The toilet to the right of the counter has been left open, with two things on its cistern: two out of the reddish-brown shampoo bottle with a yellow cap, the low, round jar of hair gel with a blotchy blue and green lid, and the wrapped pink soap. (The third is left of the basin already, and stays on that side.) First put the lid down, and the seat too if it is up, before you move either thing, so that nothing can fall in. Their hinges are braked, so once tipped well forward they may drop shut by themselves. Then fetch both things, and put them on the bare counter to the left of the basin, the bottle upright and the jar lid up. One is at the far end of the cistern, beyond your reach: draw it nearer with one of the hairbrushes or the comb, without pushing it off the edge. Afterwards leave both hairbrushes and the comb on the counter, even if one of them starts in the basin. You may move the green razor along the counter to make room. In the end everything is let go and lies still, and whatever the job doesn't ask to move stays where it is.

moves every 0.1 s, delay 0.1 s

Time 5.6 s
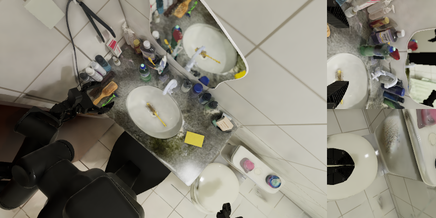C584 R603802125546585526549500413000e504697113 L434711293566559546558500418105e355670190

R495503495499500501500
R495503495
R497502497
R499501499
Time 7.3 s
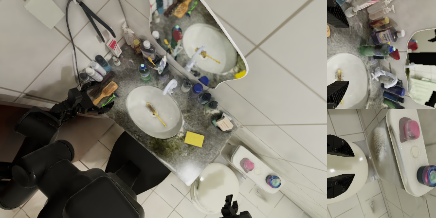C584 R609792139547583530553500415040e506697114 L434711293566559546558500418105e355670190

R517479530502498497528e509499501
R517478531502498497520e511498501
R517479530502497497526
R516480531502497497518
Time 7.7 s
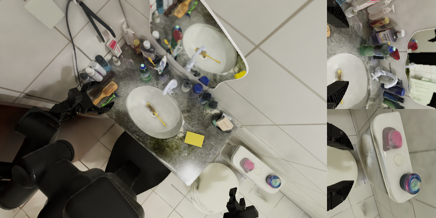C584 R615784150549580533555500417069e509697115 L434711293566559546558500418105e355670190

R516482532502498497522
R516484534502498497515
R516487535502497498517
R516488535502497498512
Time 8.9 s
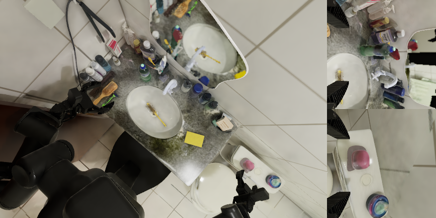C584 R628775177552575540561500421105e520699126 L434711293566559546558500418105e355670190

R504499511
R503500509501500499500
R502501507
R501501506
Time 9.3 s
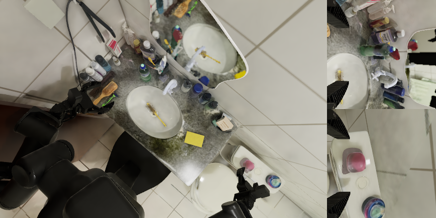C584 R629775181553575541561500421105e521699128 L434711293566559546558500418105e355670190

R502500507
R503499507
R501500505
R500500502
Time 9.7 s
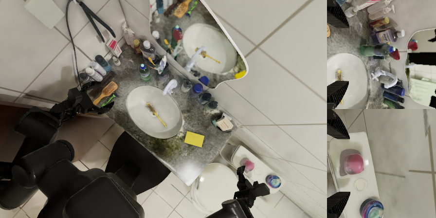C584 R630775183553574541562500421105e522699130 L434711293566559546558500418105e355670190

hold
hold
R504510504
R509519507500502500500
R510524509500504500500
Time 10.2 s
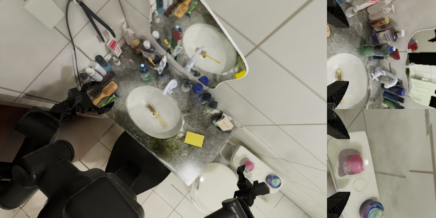C584 R631778183553574541561500421105e523699132 L434711293566559546558500418105e355670190

R511524511501504500500
R510524511501504500496
R511524510500504500500
R509522510500503501495
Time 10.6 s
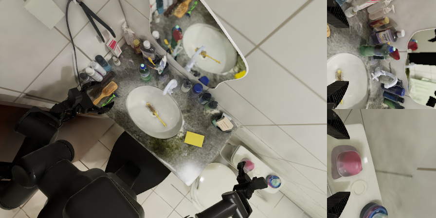C584 R635788186556574538556499417104e528698140 L434711293566559546558500418105e355670190

R509519509500503501500
R506510505500502500460
R503502503500501500460
R501499501500500500460
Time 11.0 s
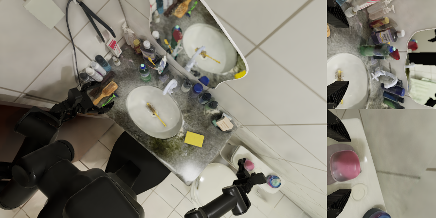C584 R638794189557574536554500416089e534696148 L434711293566559546558500418105e355670190

R501499501500500500460
R501500500500500500460
R501500500501500500460
R500500500500500500460
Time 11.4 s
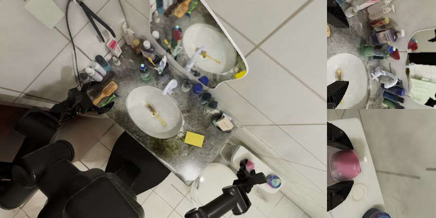C584 R638794189557574536554500416067e534696148 L434711293566559546558500418105e355670190

R498490500
R496481501
R497469501
R496464500
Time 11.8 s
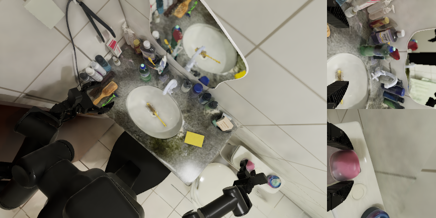C584 R636789189556575535554500416067e530698145 L434711293566559546558500418105e355670190

R496460501
R495461501
R498476501e495500487
R501490500e500499492
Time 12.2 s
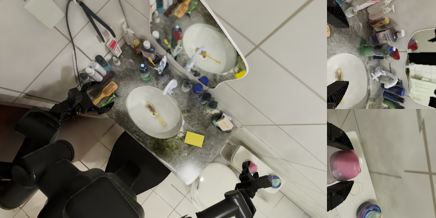C584 R634776190556575536554500416067e525700139 L434711293566559546558500418105e355670190

R501499498
hold
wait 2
R490490506501497500490
R480482511501494500490
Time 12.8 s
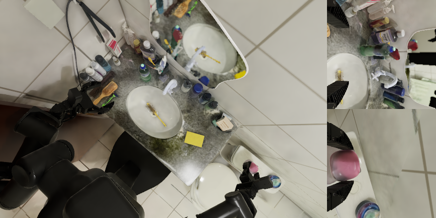C584 R633774190556575536554500416067e524700137 L434711293566559546558500418105e355670190

R474478513500493499490
R473479513500493500490
R472479515500493500490
R474478514500494500490
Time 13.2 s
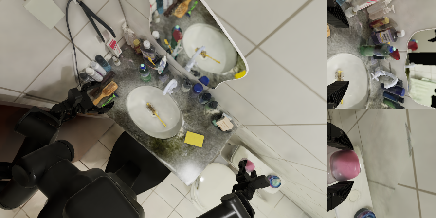C584 R624765195553574541562500421067e519700132 L434711293566559546558500418105e355670190

R473478514500494500490
R473478514500493500490
R473479514500493499490
R473480515500493499490
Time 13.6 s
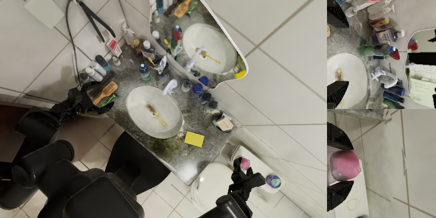C584 R613757200549575546569500427067e516700128 L434711293566559546558500418105e355670190

R472482516500492500490e497497488
R472483518501492500490e499497489
R473486517500492500490
R471488519500492500490
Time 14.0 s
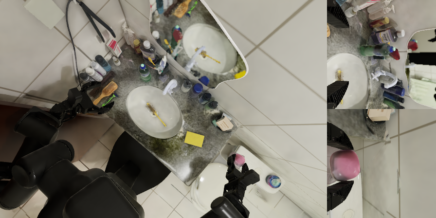C584 R602750207544574551576500435067e514700124 L434711293566559546558500418105e355670190

R471490521500491500490
R471492522500491500490
R472494523500491500490
R471496525500491500490
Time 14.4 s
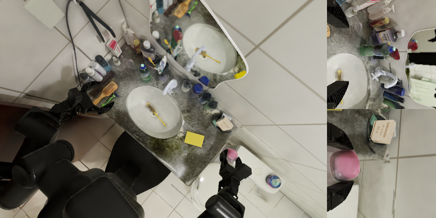C584 R591746215537574556583500444067e514699123 L434711293566559546558500418105e355670190

R472498525500491500490
R473498526500491500490
R473498525500491500490
R473498526500491500490
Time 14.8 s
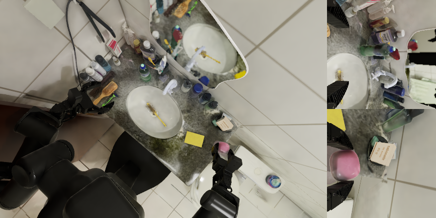C584 R579745225530575560589500455067e515699124 L434711293566559546558500418105e355670190

R473498526500491499490
R474498526501490499490
R473498526501490500490
R474499525500491500490
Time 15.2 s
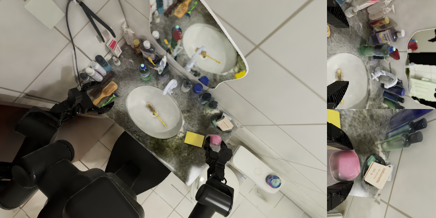C584 R568745235522574564595500468067e518699127 L434711293566559546558500418105e355670190

R473499526500491500490
R473500525500491500490
R474502525500491500490
R474503526500491500490
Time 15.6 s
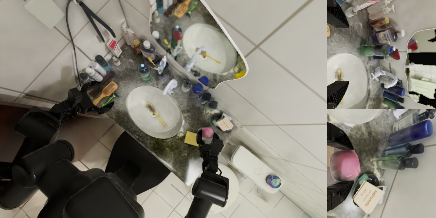C584 R557745245514574566598500480067e521700131 L434711293566559546558500418105e355670190

R476506527500491500490
R476509527500491500490
R479515526500492500490
R480518526500493500490
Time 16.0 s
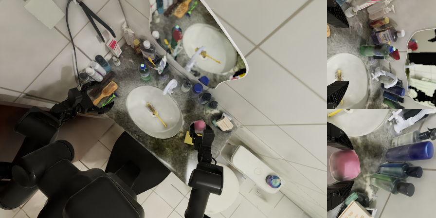C584 R548748255506574567600500492067e524700137 L434711293566559546558500418105e355670190

R484520522500494500490
R487518519500495500490
R491516514499497500490
R494508509
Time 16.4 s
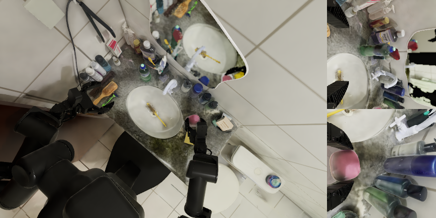C584 R542755263501574567600500500067e525700142 L434711293566559546558500418105e355670190

R496507508500499500490
R497508508501498500490
R496509507
R498507505
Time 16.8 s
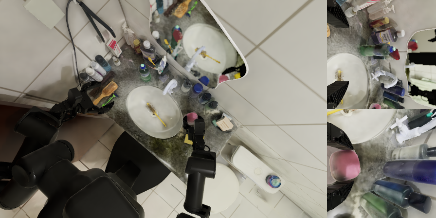C584 R540759266499574567600500502067e525700145 L434711293566559546558500418105e355670190

R498505505
R498504505500499500490
R498504505
R498504505
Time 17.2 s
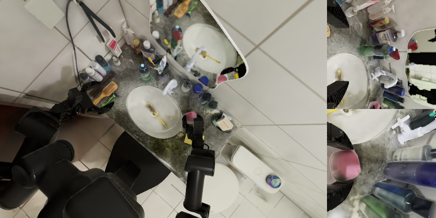C584 R539761268498574567600500503067e525701146 L434711293566559546558500418105e355670190

R498504505500499500490
R499502503
hold
hold
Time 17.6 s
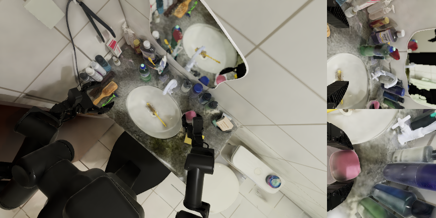C584 R539762269498574567600500504067e525701148 L434711293566559546558500418105e355670190

hold
R500500501500500500522
R500500501500500500522
R500500500500500500520
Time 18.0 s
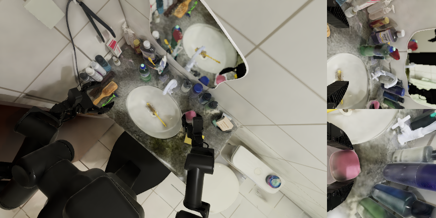C584 R539762269498574567600500504073e525701148 L434711293566559546558500418105e355670190

R500501500500500500511
hold
hold
hold
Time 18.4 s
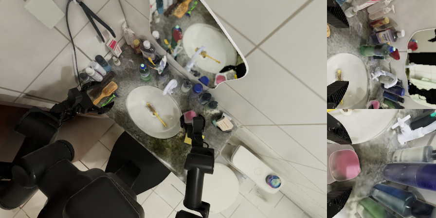C584 R539762269498574567600500504088e525700147 L434711293566559546558500418105e355670190

hold
R500489495
R500479490
R498467485500499500500
R494461481499497500500
R483471487498493498500
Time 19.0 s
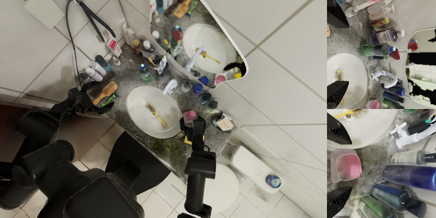C584 R537754264496575566600500505088e527700145 L434711293566559546558500418105e355670190

R475484494496490497500
R466495499495487498500
R467497502495487497500
R467500501494487497500
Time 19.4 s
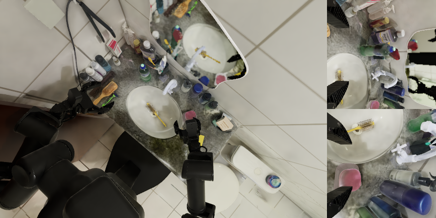C584 R527748261489579560598499520088e531698147 L434711293566559546558500418105e355670190

R466500502495487498500
R466501503495487497500
R467503501494487497500
R467506502495487497500
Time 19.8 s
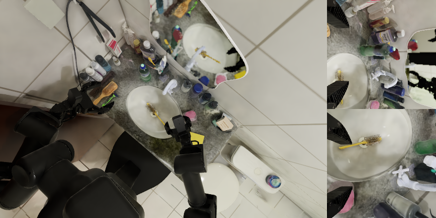C584 R513749262482584551593498537088e535695155 L434711293566559546558500418105e355670190

R470510502495487497500
R471517501494488498500
R475520502495489498500
R480526501496491498494
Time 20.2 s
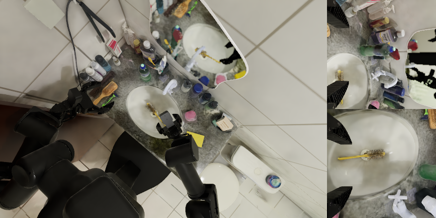C584 R500754262476588541585499553088e536693164 L434711293566559546558500418105e355670190

R484529500496492498494
R490530499497494498492
R494526500498496499494
R497522499498498499500
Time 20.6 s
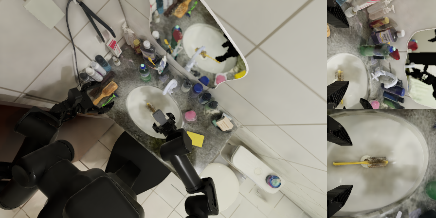C584 R494765263474590534579499561082e535692169 L434711293566559546558500418105e355670190

R499512500
R499509501
R499510501500499500500e502497504
R498511499e502497504
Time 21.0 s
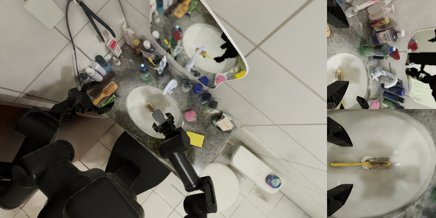C584 R493770263474591533578500563080e534693170 L434711293566559546558500418105e355670190

R502509500499499499500
R502507500
R500506501
R500506501500499500500
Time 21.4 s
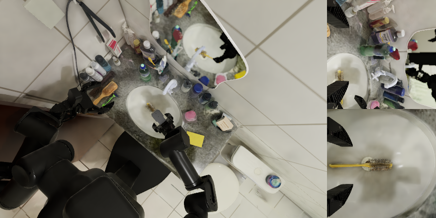C584 R492774263474591532577500563080e534692171 L434711293566559546558500418105e355670190

R499506500
R500505500
R500503500
hold
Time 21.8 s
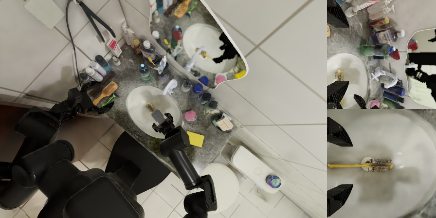C584 R492776263473591531577500564080e534692172 L434711293566559546558500418105e355670190

hold
hold
hold
R500512501500500499483
R500525501500500499483
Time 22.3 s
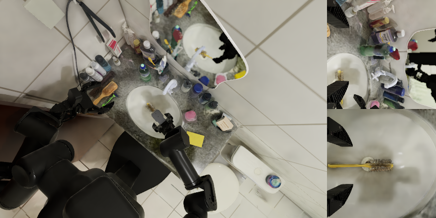C584 R492777263474591532577500564079e533692172 L434711293566559546558500418105e355670190

R500532498499501500472
R501533498499502500479
R500530500499501500475
R499528499499501500483
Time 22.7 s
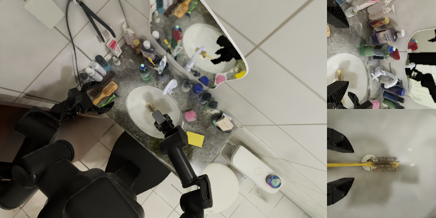C584 R492788264474591532577499563051e530694173 L434711293566559546558500418105e355670190

R500517499499501500460
R501507498499500500460
R500500500500500500469
R501499501501500500487
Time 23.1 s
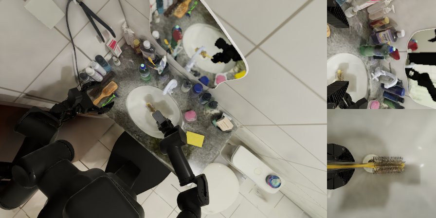C584 R492794263474592531578500563012e527695174 L434711293566559546558500418105e355670190

R501499501500500500491
R501499500500500500491
R501499501500500500491
R500484501502500501491
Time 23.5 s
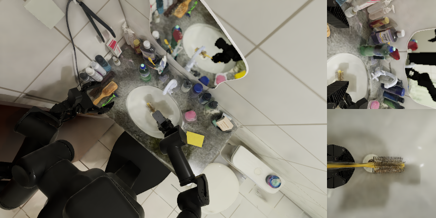C584 R492794263474591531578500563011e528695173 L434711293566559546558500418105e355670190

R500468501503500502491
R501452500505501503491
R502445499505501504491
R504444495507502505491
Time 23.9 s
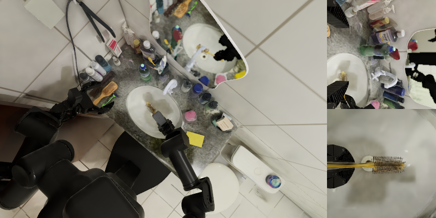C584 R492781262472589535578500562011e533694168 L434711293566559546558500418105e355670190

R505444491508503506491
R509447485508504506491
R510448483509505506491
R507470489505503503491e502500472
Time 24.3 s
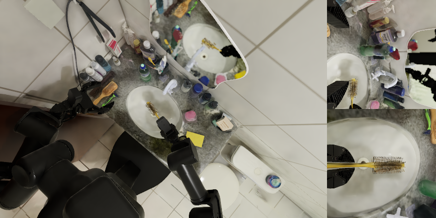C584 R495759258467583546581500559011e540692156 L434711293566559546558500418105e355670190

R502490495
R497499499
hold
hold
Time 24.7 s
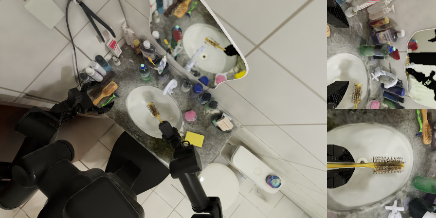C584 R496754256466581548582500557011e540692149 L434711293566559546558500418105e355670190

hold
R507498492500504501491 L508507499500497500500
R514497484501508501491 L516514498501494499500
R518499479500511500491 L525518494501493498500e499500502
R516499478500511500491 L528520492500493498500e495500508
R516498479500510501491 L529523489499495499500
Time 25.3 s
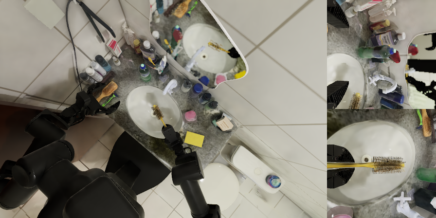C584 R501753251472580553588499548011e538692141 L440716294562557554565501424105e356672190

R518499479500510500491 L530521490499495499500
R519499480500511500491 L533518491500497498500e500513518
R517498479500511501491 L533517491500498498500e498513523
R518499478500511500491 L532518489
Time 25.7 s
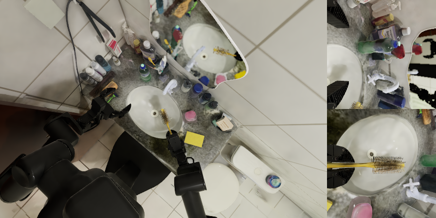C584 R508752243480580557594500534011e535692130 L451724291558556559571501429105e357676194

R518499479499510500491 L533516490499499500500
R518499479499510501491 L533515491
R520498481500511500491 L534513491500501499500e509519524
R519499480500511500491 L533513490500503500500e507517526
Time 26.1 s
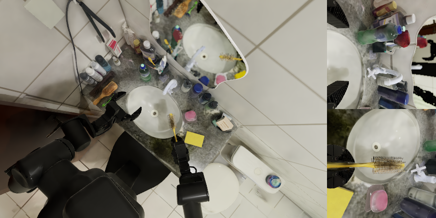C584 R516751235488580559598500520011e530692120 L463731287557557560572501431105e361684201

R518499480500511500491 L533512490500504501500
R520499481500512500491 L534510490499504500500
R519499482499512501491 L534510490499505500500
R520500482499512501491 L533509491500505501500e517517521
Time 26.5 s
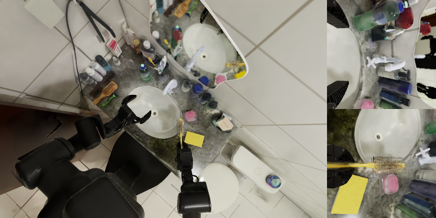C584 R524751228498580560600500504011e523690112 L475736283559558556568501427105e365691209

R521500483499512500491 L534508491500505501500e518516523
R521500483499512500491 L535507490499507501500
R521499484499512501491 L534507490499508501500
R522500484499512501491 L534505490499509501500
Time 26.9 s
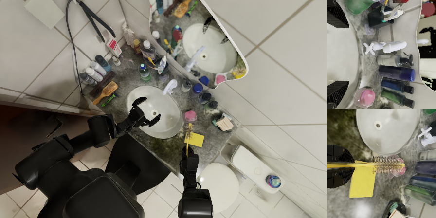C584 R532751221507581558599501487011e515691108 L488740280562559551562502422105e373697217

R523500485499512500491 L534505489499509501500
R523501485499513500491 L535504490499509501500
R523501486498513500491 L534504490499510501500
R523502486498513501491 L534503490499511501500
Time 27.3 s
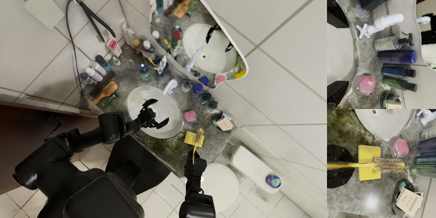C584 R541751215517582554595501470011e508692107 L501742275567562541552501414105e382702224

R524501488499513501491 L534503490499511502500
R524505488498513501491 L534502489499511502500
R523508489497512501491 L535501489499512501500
R519511493496511502491e499509517 L531502490499511501500e524501529
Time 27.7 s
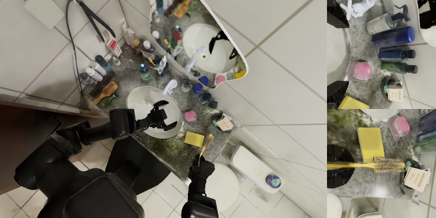C584 R550753209525584548589501454011e502696112 L515744271571564529537501407105e392704233

R515512496496509502491 L526501493500509502500
R513511497497507501491 L520501495501507502500
R506506499499504501491 L513500496500504500500
R503506500499502501491 L510501497499503500500
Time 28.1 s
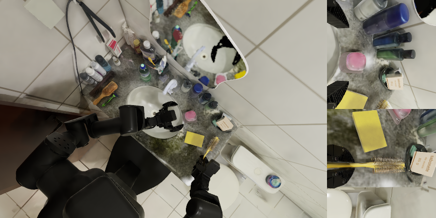C584 R555757207528587541583500444011e501699117 L524744268573565520526501404105e400704242

R503507500498502501491e510500501 L510501497499504501500
R503508500498502501491e512499501 L511500496500504501500
R505507499498502501491 L509500497500503500500
R502506500 L507501497500503500500
